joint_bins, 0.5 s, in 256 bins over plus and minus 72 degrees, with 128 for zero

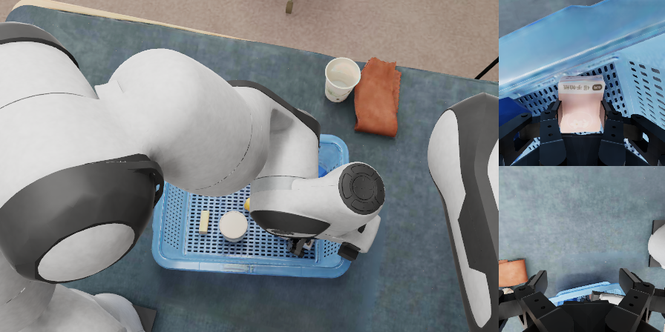R joints -2 -41 -2 -154 -1 112 42, 322 -274 297, -3 0 -100, -100 1 3, 85. L joints -13 16 -35 -147 35 149 -22, 269 -60 31, 3 17 -99, -98 21 0, 42. Camera 28 -19 989, 33 8 -94, 23 -97 0

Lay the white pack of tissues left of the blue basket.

141 125 139 117 136 137 134 240 141 88 119 110 79 123 171 6
